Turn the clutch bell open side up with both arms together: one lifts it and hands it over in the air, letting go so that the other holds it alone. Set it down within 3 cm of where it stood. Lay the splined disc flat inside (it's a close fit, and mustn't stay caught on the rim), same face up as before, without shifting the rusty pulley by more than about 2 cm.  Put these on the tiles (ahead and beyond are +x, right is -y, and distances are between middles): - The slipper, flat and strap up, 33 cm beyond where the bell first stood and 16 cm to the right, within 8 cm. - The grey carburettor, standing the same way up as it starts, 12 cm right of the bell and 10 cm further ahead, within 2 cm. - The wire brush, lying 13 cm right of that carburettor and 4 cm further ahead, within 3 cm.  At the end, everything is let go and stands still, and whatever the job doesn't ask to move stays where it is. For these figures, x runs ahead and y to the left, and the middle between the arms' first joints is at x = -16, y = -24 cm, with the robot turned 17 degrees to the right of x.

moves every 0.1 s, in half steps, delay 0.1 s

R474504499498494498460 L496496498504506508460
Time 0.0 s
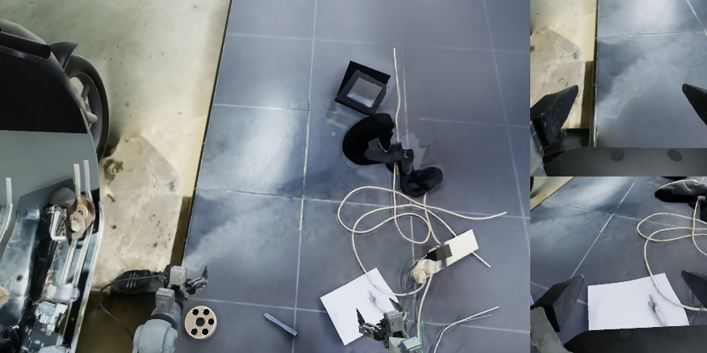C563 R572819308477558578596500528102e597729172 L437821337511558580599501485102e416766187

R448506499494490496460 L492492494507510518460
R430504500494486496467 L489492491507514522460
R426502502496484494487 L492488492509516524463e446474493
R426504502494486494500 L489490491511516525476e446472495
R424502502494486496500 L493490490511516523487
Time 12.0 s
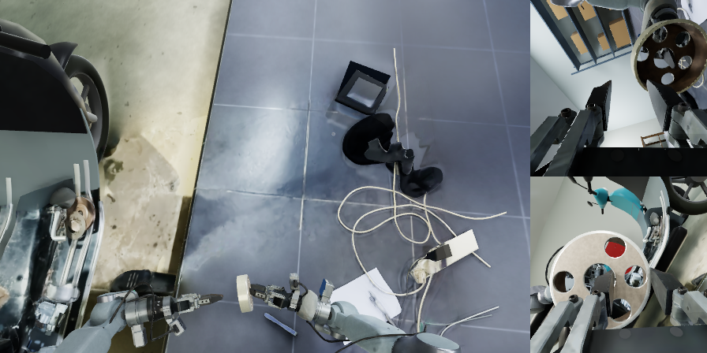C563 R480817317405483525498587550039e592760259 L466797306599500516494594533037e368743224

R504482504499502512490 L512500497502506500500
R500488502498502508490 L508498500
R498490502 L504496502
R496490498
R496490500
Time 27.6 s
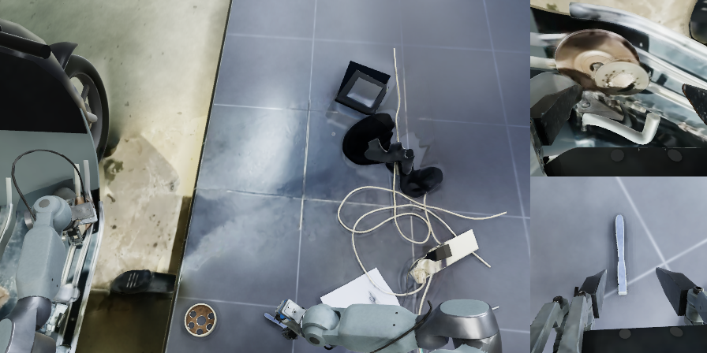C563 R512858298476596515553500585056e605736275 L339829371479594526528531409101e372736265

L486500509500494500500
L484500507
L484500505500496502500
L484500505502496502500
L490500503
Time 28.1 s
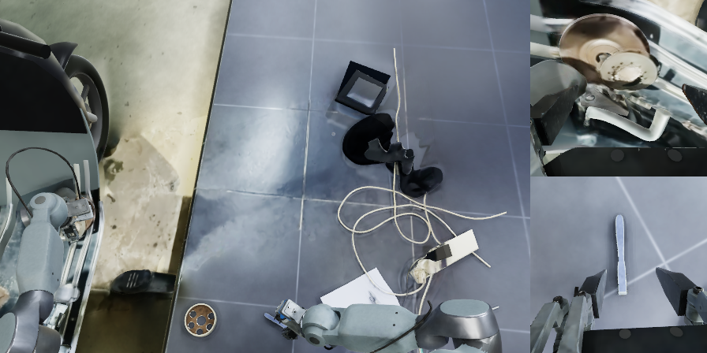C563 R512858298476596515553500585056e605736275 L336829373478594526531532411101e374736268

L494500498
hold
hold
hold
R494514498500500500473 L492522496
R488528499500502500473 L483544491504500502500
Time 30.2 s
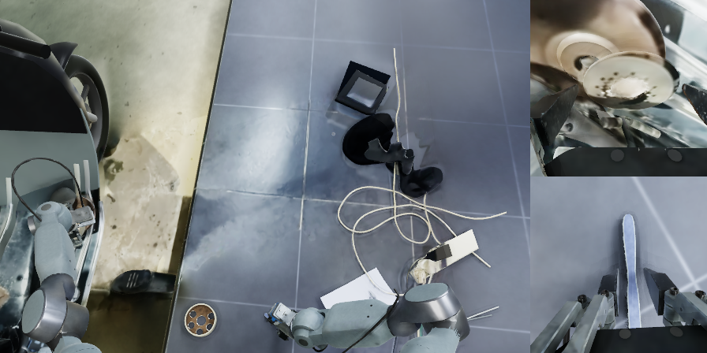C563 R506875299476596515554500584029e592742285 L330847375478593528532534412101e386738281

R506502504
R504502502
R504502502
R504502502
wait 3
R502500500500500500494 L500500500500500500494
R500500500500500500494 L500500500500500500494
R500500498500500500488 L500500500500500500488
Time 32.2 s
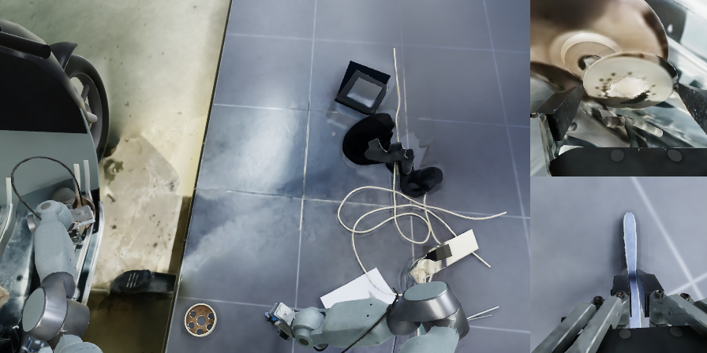C563 R506875299476596515554500584010e591741286 L330846375478593528531534411091e386738282

L502506496
L502506496
L500506496
L500506496
L502506496
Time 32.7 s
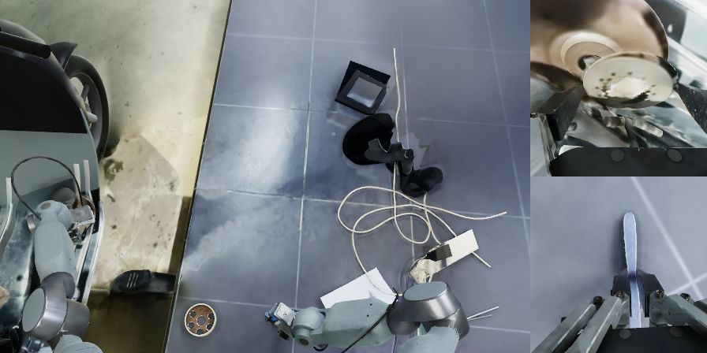C563 R506875299476596515554500584010e591741286 L330846375478593528531534411091e386738282

L502506496
L500506496
L500506496
L502506496
L502506496
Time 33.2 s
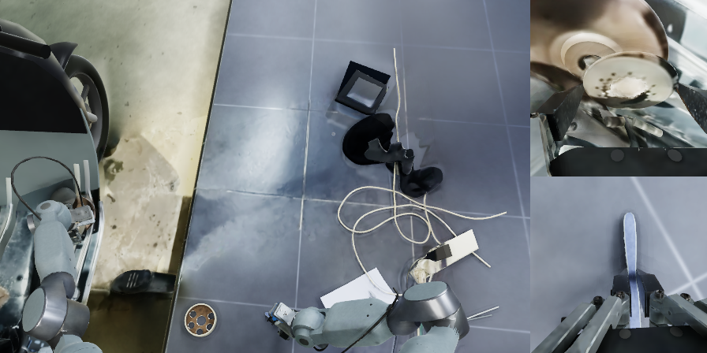C563 R506875299476596515554500584010e591741286 L330846376478593528531534411091e386738282

L500506496
L500506496
L502506496
L502506496
L500506496
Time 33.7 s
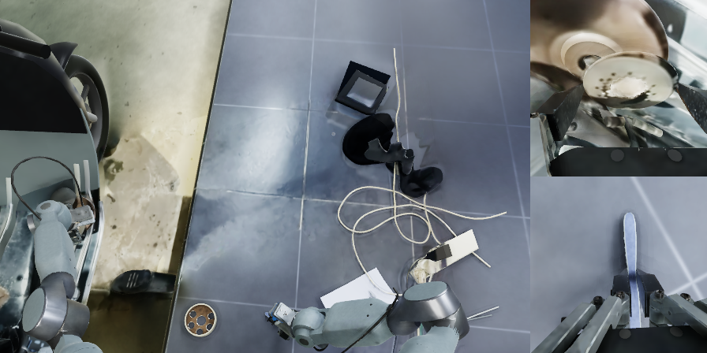C563 R506875299476596515554500584010e592741286 L330846376477593528531534411091e384738280

R500486502 L509478487
R498470502 L519452481
R495464514 L533436482
R489468521 L545438486
R491472525e495476524 L551448485
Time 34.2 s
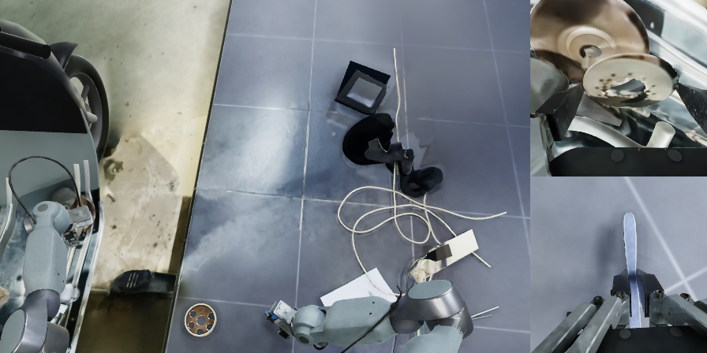C563 R506870301477596515554500584010e593738287 L334836370477593527533534412091e375738267

R490476529e490474529 L555462479498516500500
R488480537 L558472469494524502500
R486482537 L562480463494524502500
R488484543 L566486464496522502500
R486482545 L564488462494520502500
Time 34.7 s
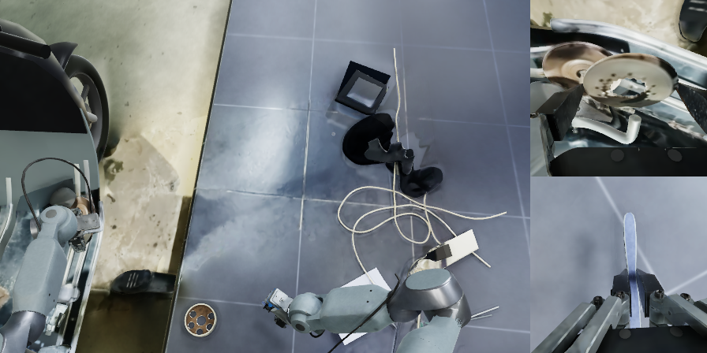C563 R503865308476596515554500584010e590733293 L348829362479594527517531407091e367735255

R486482545e478474531 L566490460494520500500
R486484543e474470535 L564490462496520500500
R488486545 L564494459494518500500
R492490542 L566500458494516500500
R488490543 L564504459496516502500
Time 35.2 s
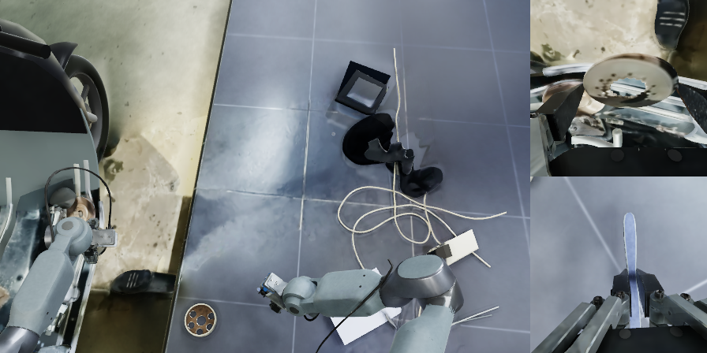C563 R500861317476596515554500584010e586729298 L361827354482595526503527404091e363731248

R486492547e473480525 L562510457496520502500
R486494547e467478528 L562512459494522500500
R491498549 L560514461492522502500
R490502547 L558518461492524502500
R490504545 L560524459494524502500
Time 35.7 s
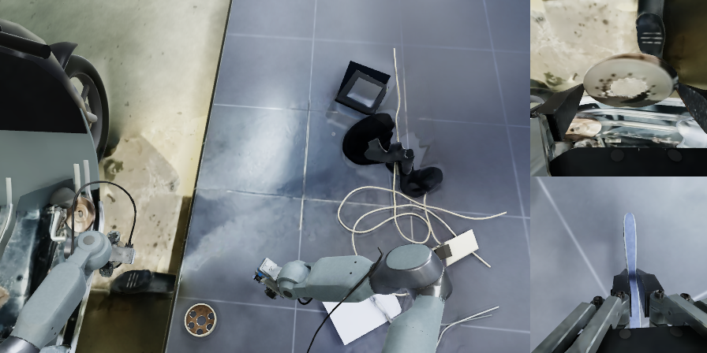C563 R496860329476596515554500584010e579726304 L378830343486596524483522404091e361730244

R488504547e465488520 L554526459494522502500
R488506547e461486522 L556530459494520500500
R493510548 L556530461494518500500
R494514546 L558530459494520502500
R492514544 L558530461494520502500
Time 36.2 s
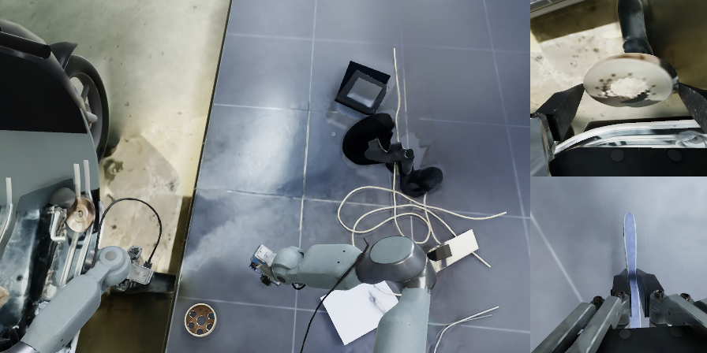C563 R492862338476596515554501584010e571725307 L390837334487597522467517407091e362731243

R492516540 L558530459494520500500
R490516541 L558530459494518500500
R490518541 L556530459494518502500
R492518540 L558530459494520500500
R494526534 L556530459494520500500
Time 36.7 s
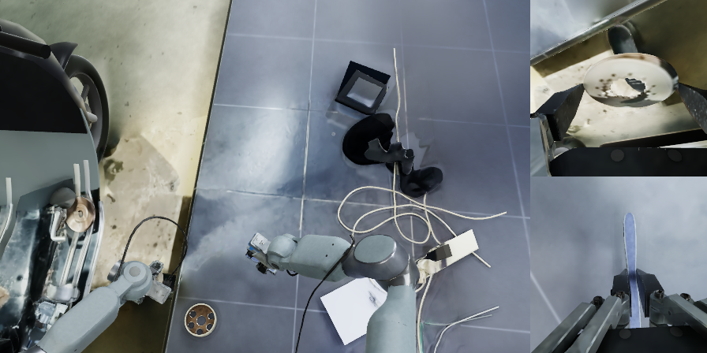C563 R488866349476596515554500584010e563728308 L405845324490597520449512415091e364736243

R498532530 L554530461494518502500e516528497
R501534516 L558530459494518502500e518530499
R505532510 L558530457494518500500
R504528504 L554530457492518500500
R504526500 L554530459492518502500
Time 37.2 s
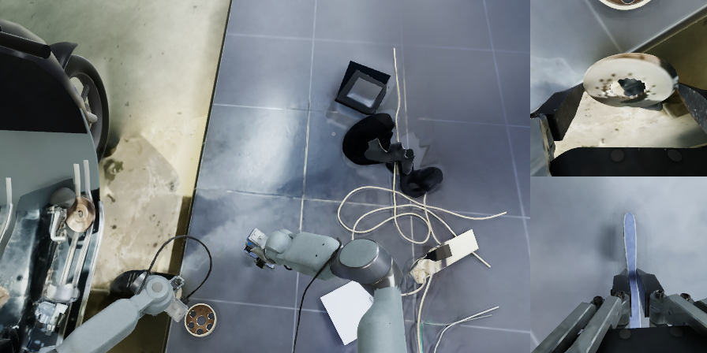C563 R487872353476596515554500584010e557732308 L418852316491598517437508423091e368741243

R504516500 L554530461494520502500
R502508498 L554530461494520500500
L531516474496510500500
L525516477496508502500
L529518476498510502500
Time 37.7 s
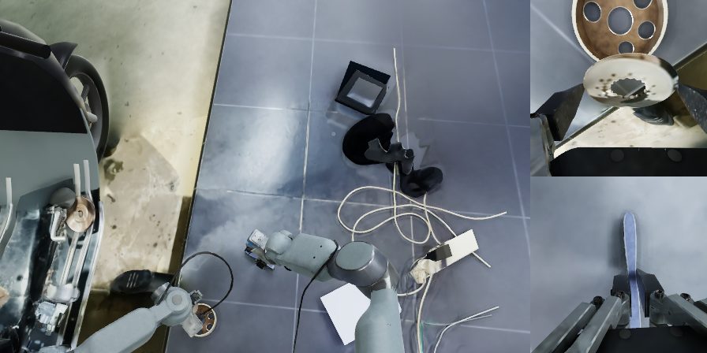C563 R488874354476596516554500584010e555734307 L429858308491599514426503433091e372747245

L537518474496512500500
L517510483496506500500
L513508489498504500500
L511508489498506502500
L515510485498506500500
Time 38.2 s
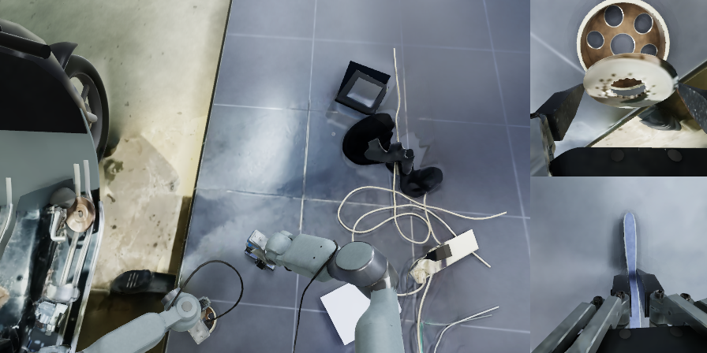C563 R488875353476596515554500584010e555735307 L436862303492599513421501439091e375750246

Re508506496 L511508489
Re508508496 L510506491498504500500
L511506489
L510506491498504502500
L510506491
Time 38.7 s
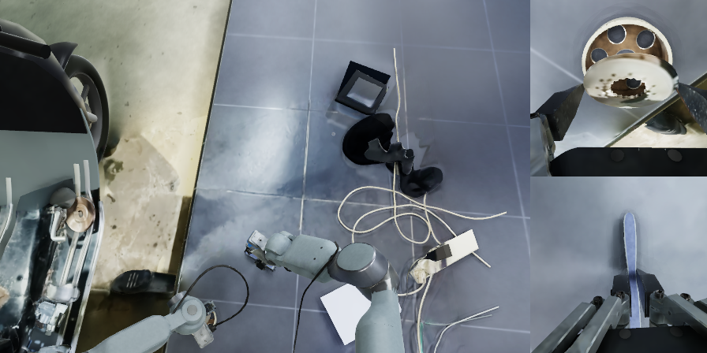C563 R487875353476596515554500584010e556735306 L439863301492599512419500442091e376751246

L506504494
hold
hold
hold
hold
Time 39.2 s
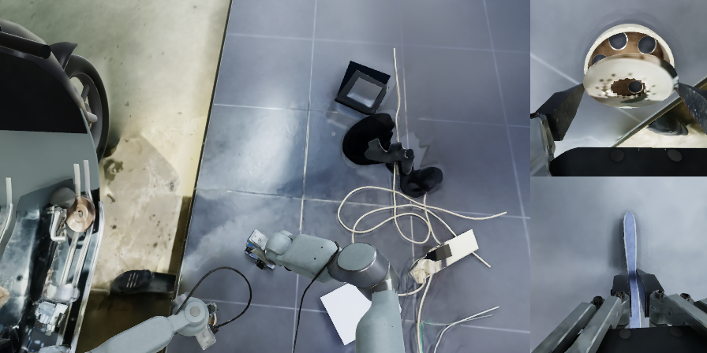C563 R488875353476596516554500584010e556735306 L440864301492599512418500442091e377752247

L498510498
L500516498
L502518498
L502514498
L500514500
L500514502
